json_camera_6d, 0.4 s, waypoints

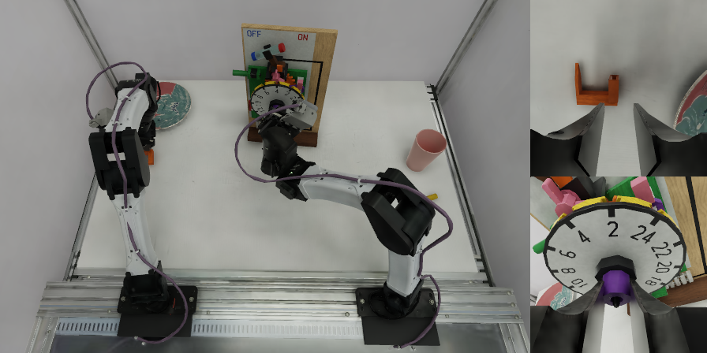R 30 -168 914, 14 -86 48, 86 34 37, 26. L -375 -103 1105, -50 44 75, -15 -89 42, 32. Camera 962, -1 -50 -87
{"right": {"position": [0.030, -0.168, 0.914], "rotation": [0.482, -0.366, -0.796, 0.865, 0.345, 0.366], "gripper": 0.026}, "left": {"position": [-0.375, -0.103, 1.105], "rotation": [-0.855, -0.092, -0.511, -0.154, -0.894, 0.420], "gripper": 0.032}}

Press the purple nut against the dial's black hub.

{"right": {"position": [0.029, -0.167, 0.915], "rotation": [0.479, -0.364, -0.799, 0.866, 0.346, 0.361], "gripper": 0.050}, "left": {"position": [-0.381, -0.095, 1.116], "rotation": [-0.856, -0.084, -0.510, -0.153, -0.901, 0.405], "gripper": 0.031}}
